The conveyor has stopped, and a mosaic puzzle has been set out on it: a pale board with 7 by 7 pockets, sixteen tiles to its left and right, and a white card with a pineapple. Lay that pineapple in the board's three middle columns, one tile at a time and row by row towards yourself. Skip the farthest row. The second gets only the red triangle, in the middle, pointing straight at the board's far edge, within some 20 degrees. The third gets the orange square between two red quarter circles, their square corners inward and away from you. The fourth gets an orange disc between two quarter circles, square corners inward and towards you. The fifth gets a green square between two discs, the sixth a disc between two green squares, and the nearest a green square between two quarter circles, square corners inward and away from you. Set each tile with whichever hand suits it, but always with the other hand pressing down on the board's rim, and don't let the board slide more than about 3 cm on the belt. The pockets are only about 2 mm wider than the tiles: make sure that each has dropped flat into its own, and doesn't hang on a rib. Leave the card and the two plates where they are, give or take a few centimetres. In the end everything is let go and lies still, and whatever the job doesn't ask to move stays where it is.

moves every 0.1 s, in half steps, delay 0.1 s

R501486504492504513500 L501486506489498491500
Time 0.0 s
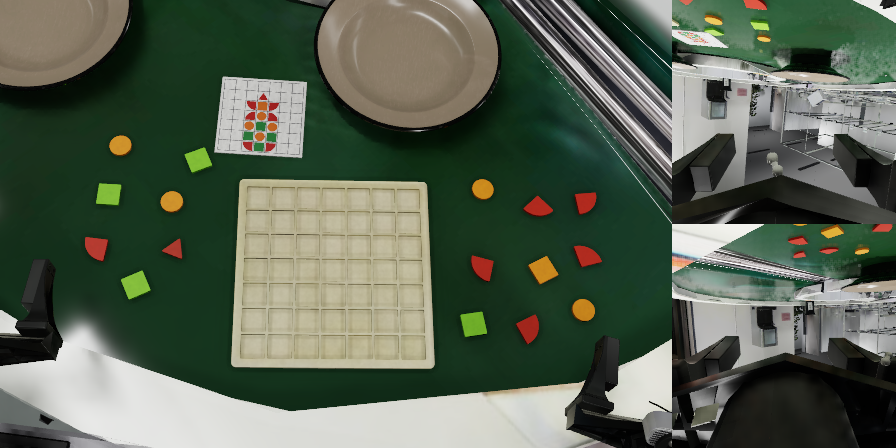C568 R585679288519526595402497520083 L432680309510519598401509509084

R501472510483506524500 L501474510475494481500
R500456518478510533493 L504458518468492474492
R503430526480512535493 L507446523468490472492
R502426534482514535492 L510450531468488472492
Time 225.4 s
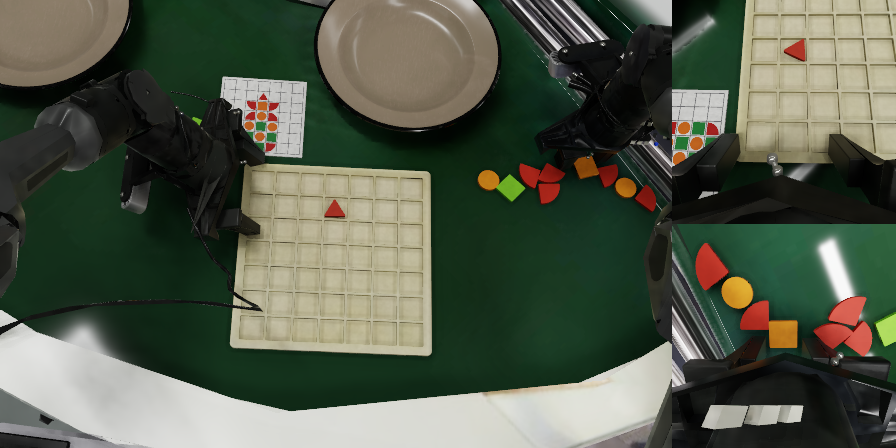C568 R588716355498600498403498476029 L491714342550586502498503400076

R499520490494500501489 L492534471484502504500
R499522490494500501489 L492532471484502504500
R498526488492500501489 L492532471484502504500
R498532486492500501490 L490532471484502504500
R498532488492500501490 L492532471484502504500
R498532488492500501490 L492532471484502504500
R498532486492500501490 L492532471484502504500
R498532486492500501490 L492532471484502504500
R498532486492500501490 L492532471484502504500
R498530486492500501490 L490530473486504504500
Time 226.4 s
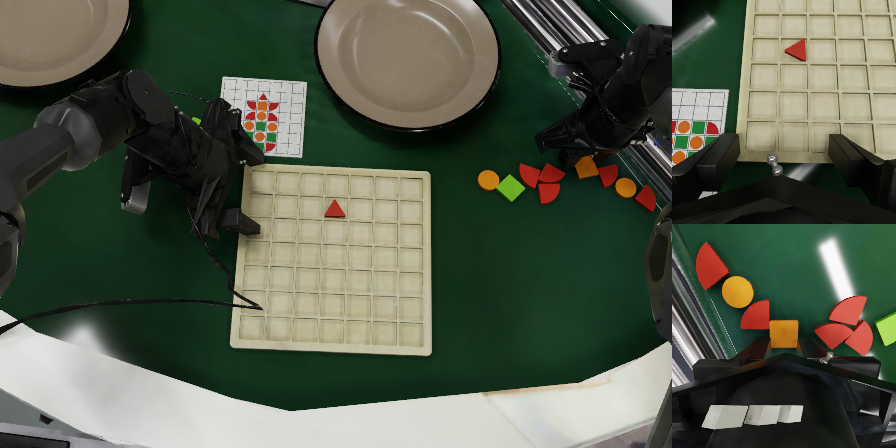C568 R588716355499600498403498476024 L491714342550586502498503400076

R498530486492500501490 L493528475488504504500
R498530486492500501490 L493526477489502506500
R498530486492500501490 L493526477489502506500
R498530486492500501490 L491528477489502506500
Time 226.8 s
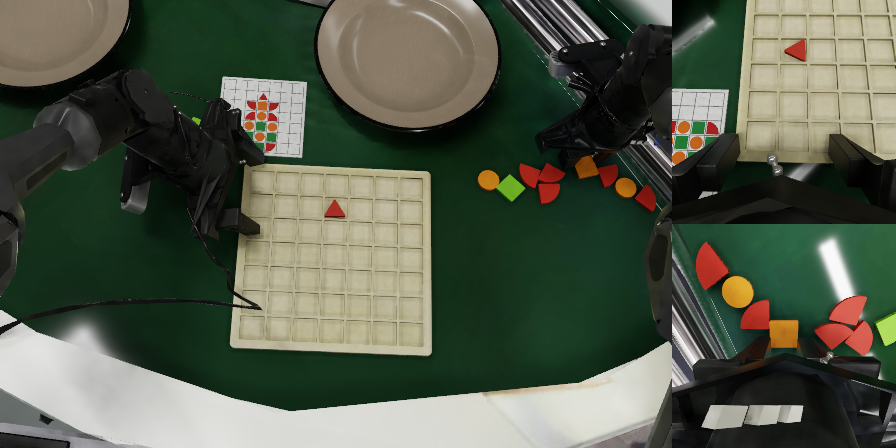C568 R588716355499600498403498475024 L491714342551586501498503400076

R498528488492500501490 L491526477489502506500
R498526488492500501490 L491526477489502506500
R498526488492500501490 L491526477489502506500
R498526488492500501490 L491526477489502506500
R498526488492500501490 L491526477489502506500
R498526488492500501490 L491526477489502506500
R498526488492500501490 L491526477489502506500
R498526488492500501490 L491526477489502506500
R498526488492500501490 L491526477489502506500
R498526488492500501490 L491526477489502506500
R499498494500500500490 L491526477489502506500
R500470500506500499490 L491526477489502506500
R500462498506500499490 L491526477489502506500
R500454498508500499490 L491526477489502506500
R471450498508506499490 L491528477489502506500
R441448498508514501490 L491528477489502506500
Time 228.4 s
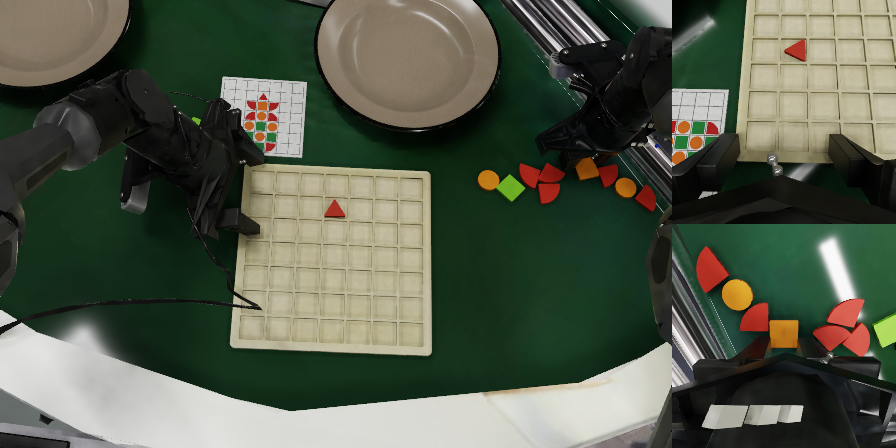C568 R588715355499600499403498475024 L491714342551586501498503400076

R437454498506516501490 L491526477489502506500
R429460495506520501490 L491526477489502506500
R425462494504522503490 L491526477489502506500
R437464494504520503490 L491528477489502506500
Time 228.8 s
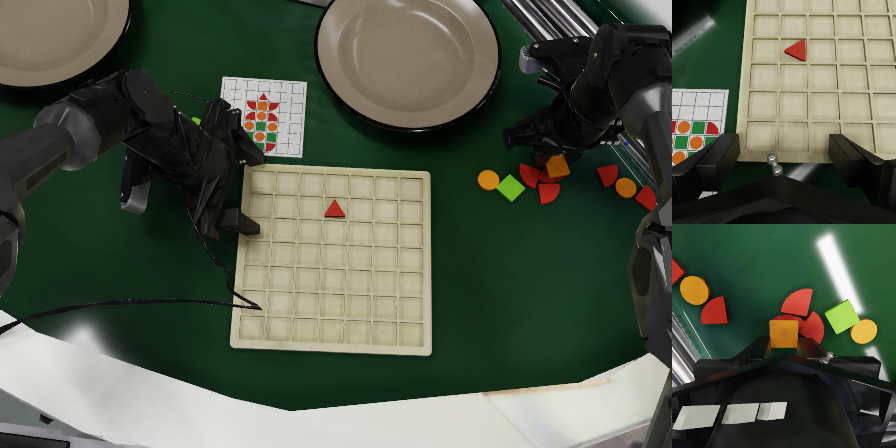C568 R577712353499600499402499481024 L491714342551586501498503400076

R433466497504520503490 L491526477489502506500
R433470495504518501490 L491526477489502506500
R434472493504520501490 L491526477489502506500
R457472496504514501490 L491526477489502506500
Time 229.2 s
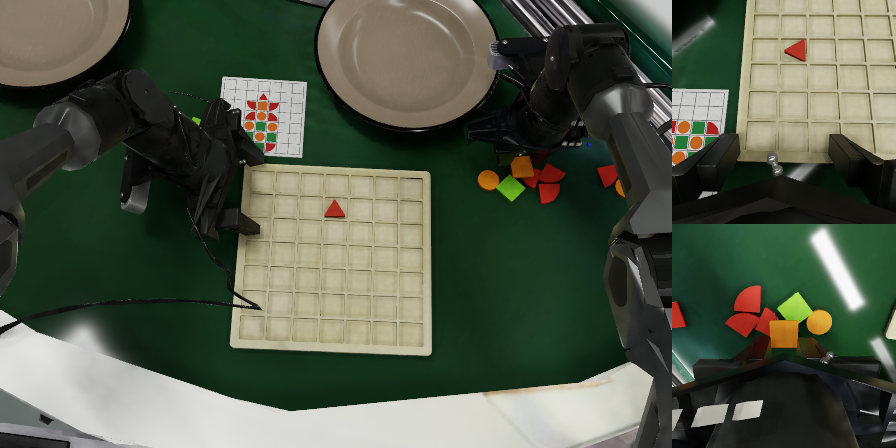C568 R566711352499600499400499491024 L491714342551586501498503400076

R465474497504512501490 L491526477489502506500
R471474498504512501490 L491526477489502506500
R471474498504512501490 L491526477489502506500
R474474499504510501490 L491526477489502506500
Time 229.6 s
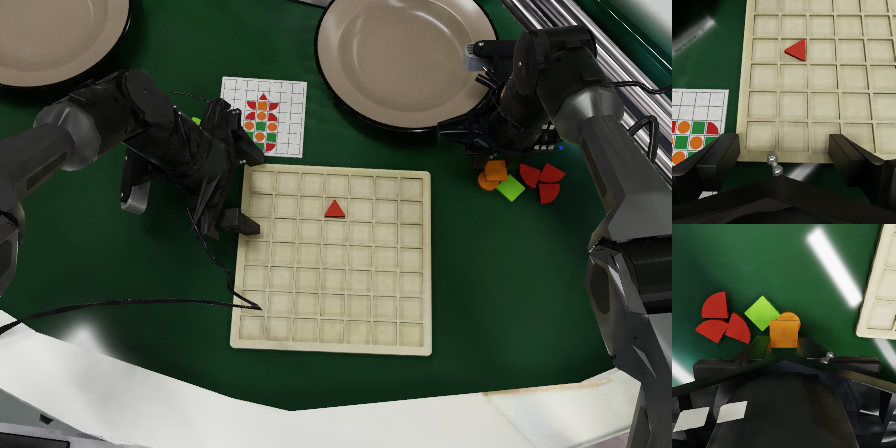C568 R559711351499600499400499496024 L491714342551586501498503400076

R478474501504508501490 L491526477489502506500
R480474501504508501490 L491526477489502506500
R482474500504508501490 L491526477489502506500
R482474500504508501490 L491526477489502506500
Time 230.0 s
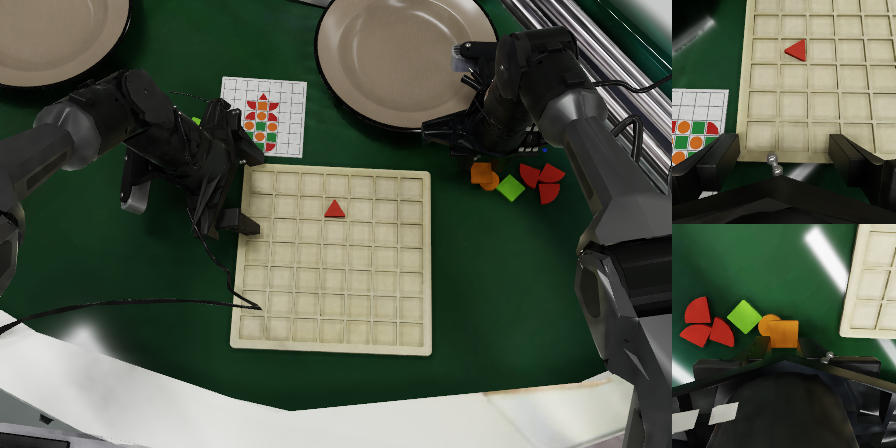C568 R555711351499600499400499499024 L491714342551586501498503400076

R482474502504508501490 L491526477489502506500
R488474504504506501490 L491526477489502506500
R494474503504504501490 L491526477489502506500
R497474504504502501490 L491526477489502506500
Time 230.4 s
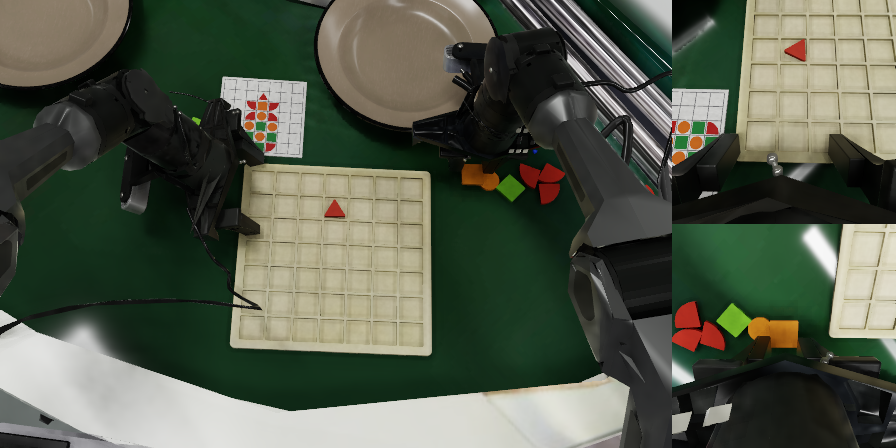C568 R553711350499600499400499502024 L491714342551586501498503400076

R499474504 L491526477489502506500
R499474504 L491526477489502506500
R499474504 L491526477489502506500
R499474504 L491526477489502506500
R499474504 L491526477489502506500
R499476506 L491526477489502506500
R499480506 L491526477489502506500
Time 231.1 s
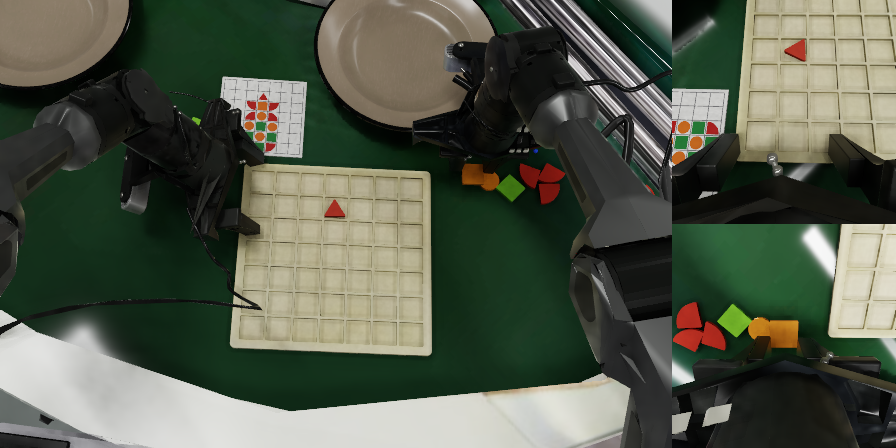C568 R553710350499600499400499502024 L491714342551586501498503400076

R499488504 L491526477489502506500
R500494502 L491526477489502506500
R499494504 L491526477489502506500
R499494504 L491526477489502506500
R501494504 L491526477489502506500
R500496502 L491526477489502506500
R500496502 L491526477489502506500
R500494502 L491526477489502506500
R500494502 L491526477489502506500
R500496502 L491526477489502506500
R500496502 L491526477489502506500
R473490494510504499490 L491528477489502506500
R445484483518504498490 L491526477489502506500
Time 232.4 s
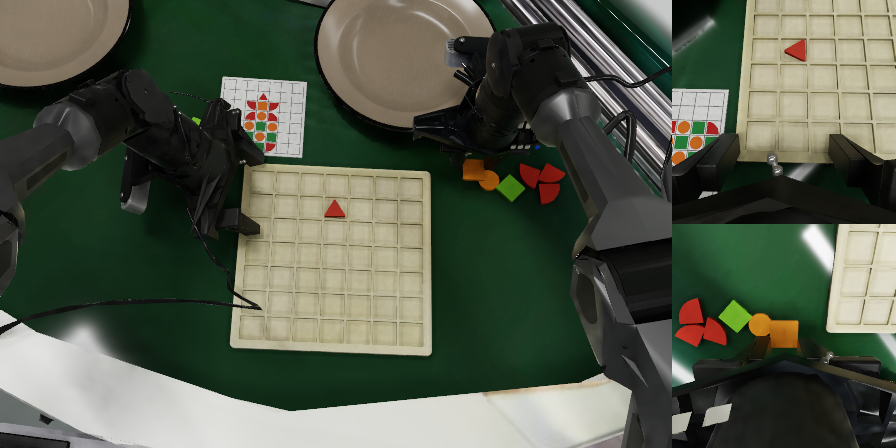C568 R553709350498600500400498502024 L491714342551586501498503400076

R424484476524504497490 L491526477489502506500
R442490488520502497490 L491526477489502506500
R446494489520502499490 L491526477489502506500
R444494487524502501490 L491526477489502506500
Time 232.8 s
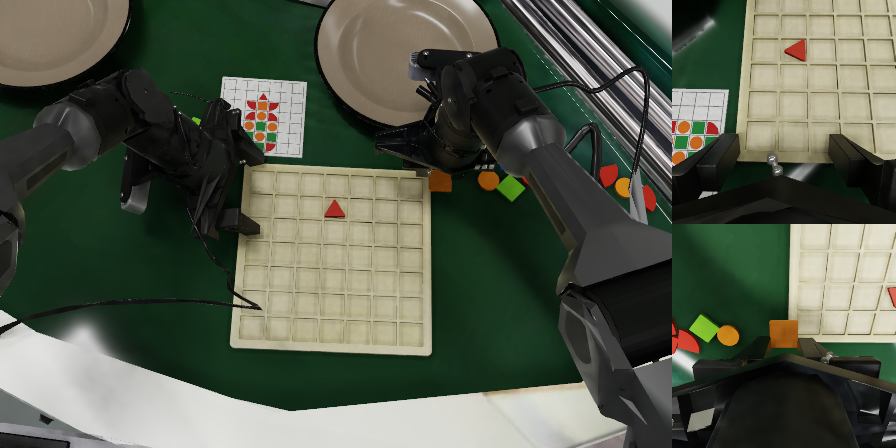C568 R542706346500600509400500503024 L491714342551586501498503400076

R431494483529502502490 L491526477489502506500
R421496482529500506490 L491526477489502506500
R417498483527498508490 L491526477489502506500
R417500485528498510490 L491526477489502506500
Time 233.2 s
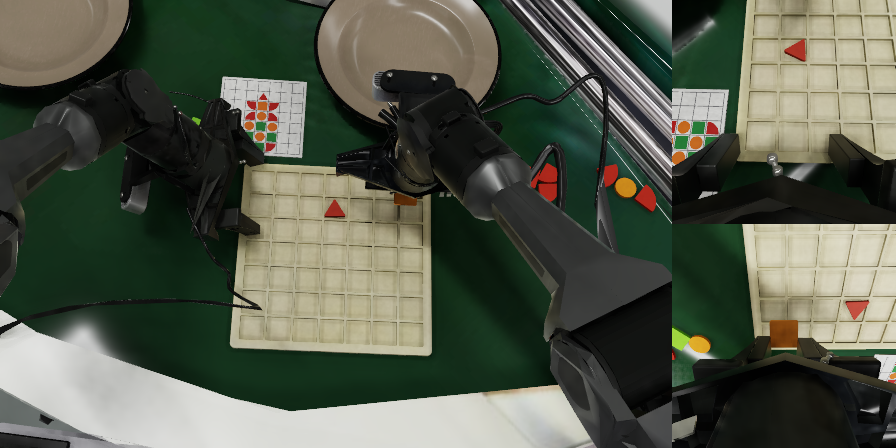C568 R530705341499598521400498504024 L491714342551586501498503400076

R424502488526498513490 L491526477489502506500
R432502491522498513490 L491526477489502506500
R441502496520498513490 L491526477489502506500
R452502500518498512490 L491526477489502506500
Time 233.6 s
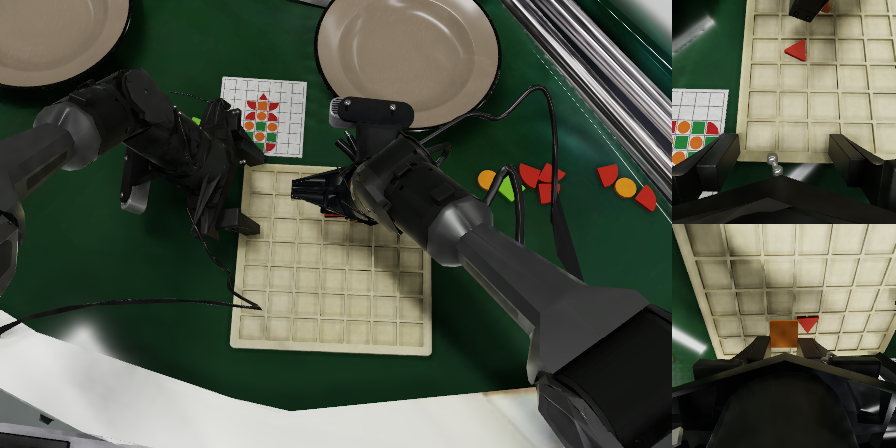C568 R519706336494595530400493503024 L491714342551586501498503400076

R458500504515498510490 L491526477489502506500
R469500506513496508490 L491526477489502506500
R479506509509496505490 L491526477489502506500
R487510512506496501490 L491528477489502506500
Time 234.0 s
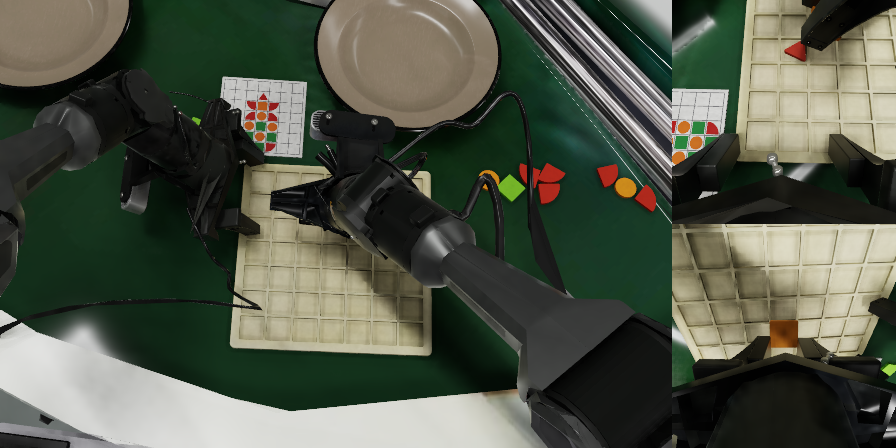C568 R513707334491593534401489503024 L491714342551586501498503400076

R492514513502498498490 L491526477489502506500
R492520513 L491526477489502506500
R492522513499498496490 L491528477489502506500
R492520513499498496490 L491526477489502506500
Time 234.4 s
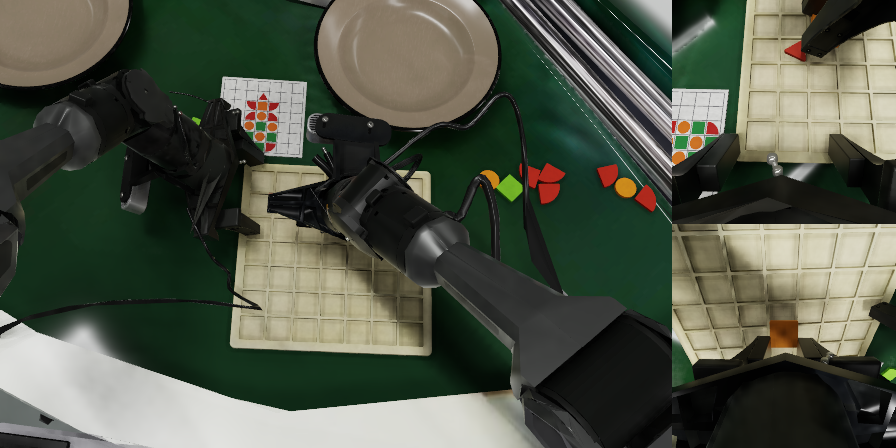C568 R513709334492594533401490503024 L491714342551586501498503400076

R494514513 L491526477489502506500
R493508511 L491526477489502506500
R493504511 L491526477489502506500
R494504513 L491528477489502506500
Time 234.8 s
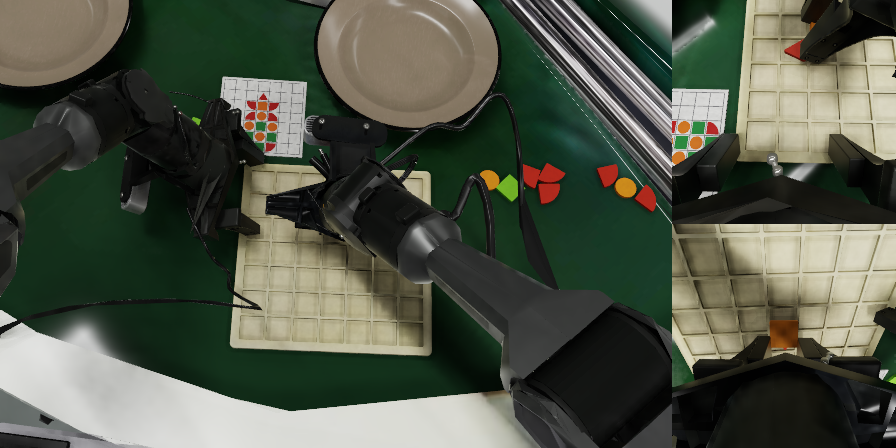C568 R513711334493595532400492503024 L491714342551586501498503400076

R494504513 L491526477489502506500
R494504513 L491526477489502506500
R494502513 L491526477489502506500
R494502513 L491526477489502506500
R495502511 L491526477489502506500
R495502511 L491526477489502506500
R495500511 L491528477489502506500
R495500509 L491526477489502506500
R495500511 L491526477489502506500
R495500511 L491526477489502506500
R495500511 L491526477489502506500
R495500511 L491526477489502506500
R495500511 L491526477489502506500
R495500509 L491526477489502506500
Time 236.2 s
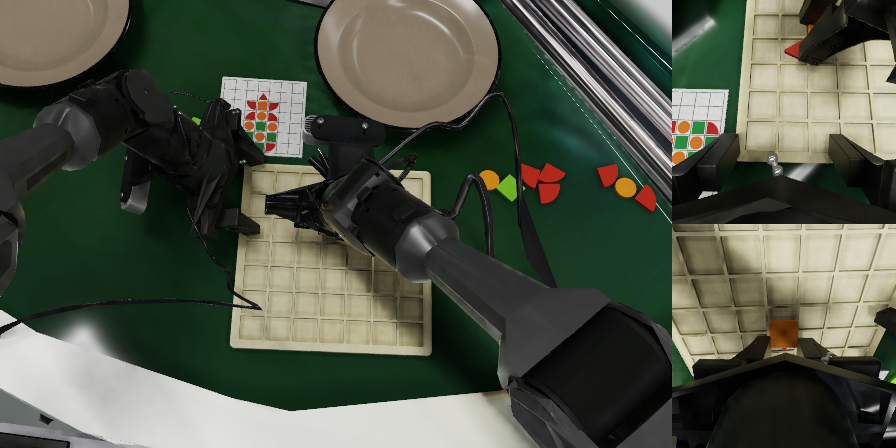C568 R513711335494595532400492503024 L491714342551586501498503400076

R495500507 L491526477489502506500
R497500504 L491526477489502506500
R496500503 L491526477489502506500
R496498503 L491526477489502506500
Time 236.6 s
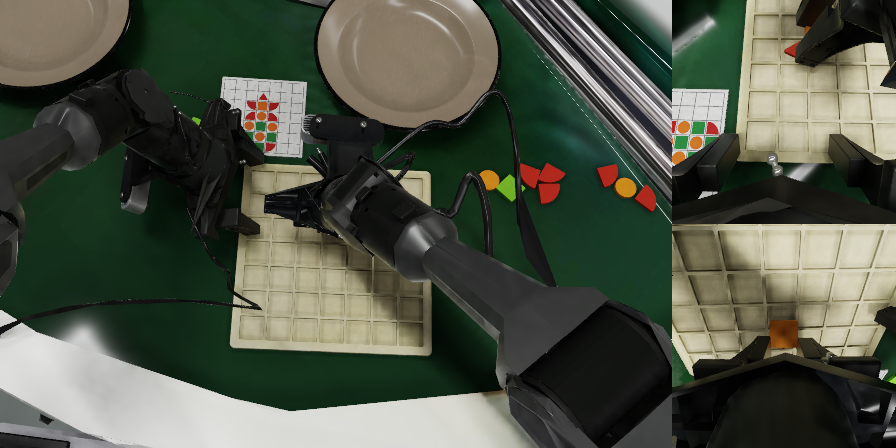C568 R512711336493594533400492502024 L491714342551586501498503400076

R496498503 L491526477489502506500
R496498503 L491526477489502506500
L491526477489502506500
R498508502500500500490 L491526477489502506500
R496516501498500498490 L491526477489502506500
R498520500 L491526477489502506500
R500520498496500497490 L491526477489502506500
R501518496 L491528477489502506500
R503520494496500497490 L491526477489502506500
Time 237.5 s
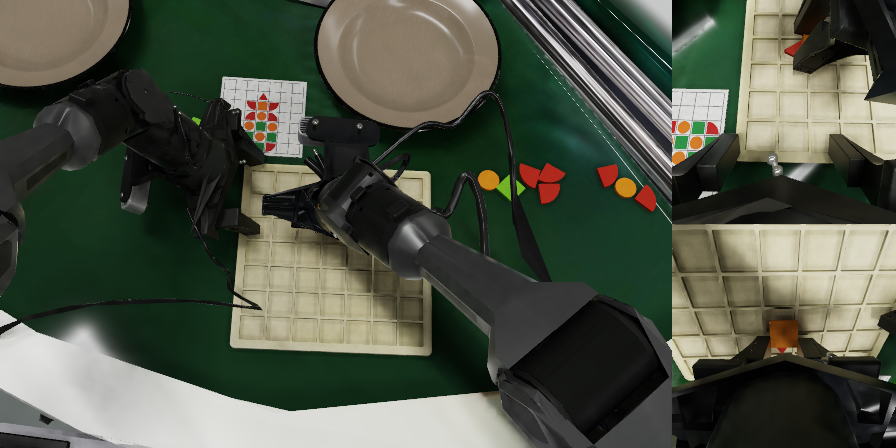C568 R512713336494595532400493502024 L491714342551586501498503400076

R515520492494502497490 L491526477489502506500
R525520493493504495490 L491526477489502506500
R533522492493506495490 L491526477489502506500
R543524490491508495490 L491526477489502506500
R540524479491504493490 L491526477489502506500
R534524465489502491490 L491526477489502506500
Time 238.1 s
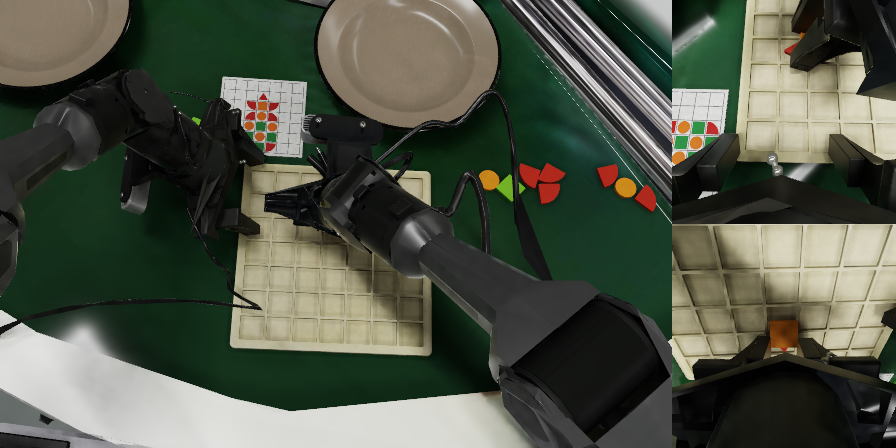C568 R513713336494594532400492503024 L491714342551586501498503400076

R528520468491500491490 L491526477489502506500
R527518472491502491490 L491526477489502506500
R528520470489502491490 L491526477489502506500
R528524466489502489490 L491526477489502506500
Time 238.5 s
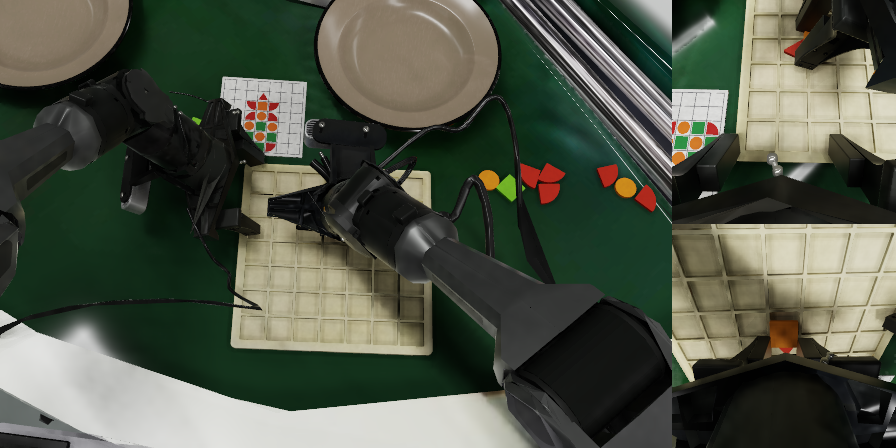C568 R513714335493594532400492503024 L491714342551586501498503400076

R521524461489498489490 L491526477489502506500
R514522456489496489490 L491526477489502506500
R515520462489496489490 L491528477489502506500
R516518468489498491490 L491526477489502506500
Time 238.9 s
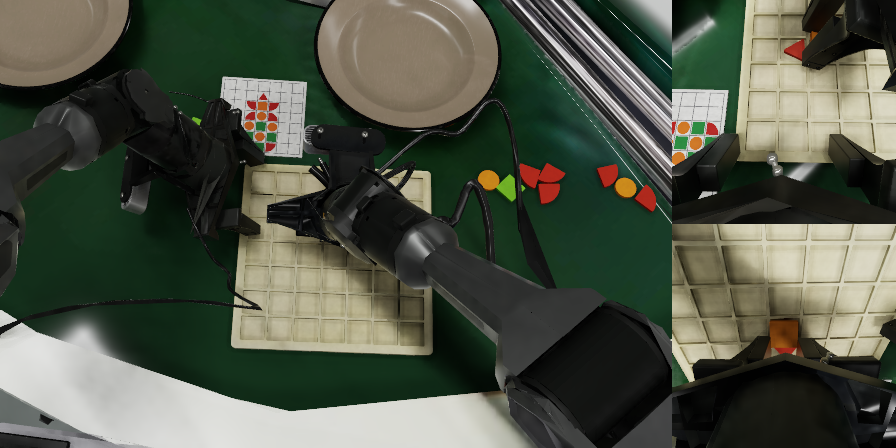C568 R513714333494595532400493501024 L491714342551586501498503400076

R519520473489500491490 L491526477489502506500
R520524471489500491490 L491526477489502506500
R525522478489502491490 L491526477489502506500
R532522484489504491490 L491526477489502506500
R532522484489504491490 L491526477489502506500
R519514487493502493490 L491526477489502506500
R509508491495502495490 L491526477489502506500
R509508489493502495490 L491526477489502506500
R511508489493502495490 L491528477489502506500
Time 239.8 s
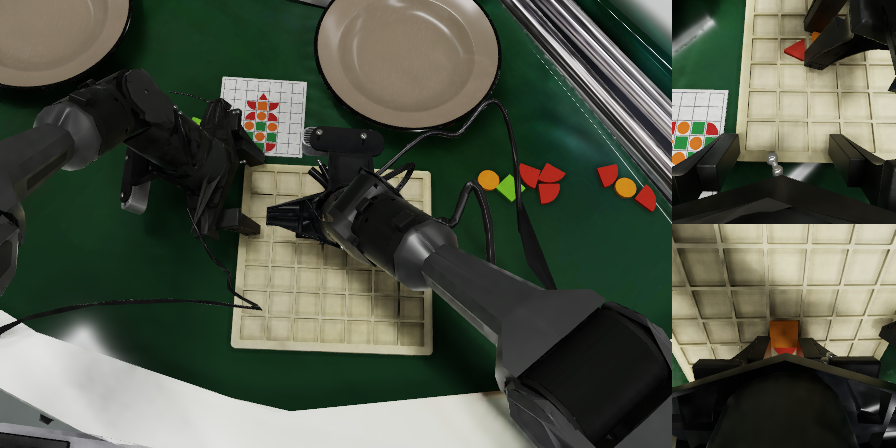C568 R513714333494595532400493501024 L491714342551586501498503400076

R511508490493502495490 L491526477489502506500
R511508490496502497490 L491526477489502506500
R511510489496502497490 L491526477489502506500
R511510489496502497490 L491526477489502506500
